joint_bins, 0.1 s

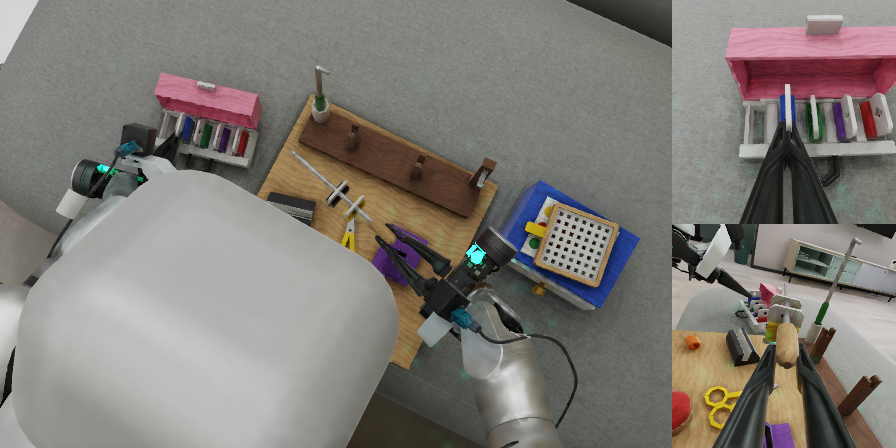R joints -38 -33 63 24 9 24 -46, 255 -43 117, 22 98 -1, 94 -21 28, 13. L joints 9 20 -6 -2 -30 18 9, 246 240 42, 84 16 -51, 24 -97 9, 2. Camera 114 -53 1007, 14 8 -99, 49 -87 0

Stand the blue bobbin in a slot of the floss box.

128 128 128 128 128 128 128 0 126 127 127 135 128 126 124 0
